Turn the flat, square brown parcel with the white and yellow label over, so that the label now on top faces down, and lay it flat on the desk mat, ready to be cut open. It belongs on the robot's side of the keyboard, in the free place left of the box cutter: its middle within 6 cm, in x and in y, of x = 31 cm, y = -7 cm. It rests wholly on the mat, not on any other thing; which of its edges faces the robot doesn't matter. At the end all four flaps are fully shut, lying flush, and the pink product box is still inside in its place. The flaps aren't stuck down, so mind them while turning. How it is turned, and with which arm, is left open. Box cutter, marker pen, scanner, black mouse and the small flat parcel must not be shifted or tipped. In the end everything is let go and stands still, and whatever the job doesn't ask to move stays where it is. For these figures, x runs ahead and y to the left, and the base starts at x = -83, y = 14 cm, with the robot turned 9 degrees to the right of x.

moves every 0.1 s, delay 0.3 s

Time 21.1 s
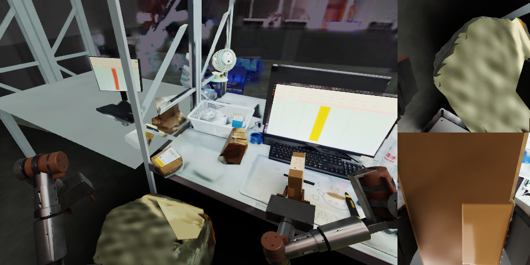C534 R593652371552500586421540547048e619611322 L389658359501595531576479561072e417641289 E500534

R499498501498499497500
hold
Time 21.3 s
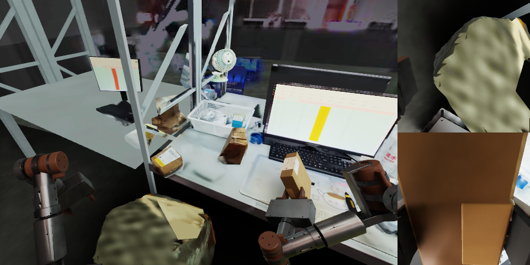C534 R592652371552501586441573535048e616608325 L389658359501595531576479561072e417641289 E500534

hold
hold
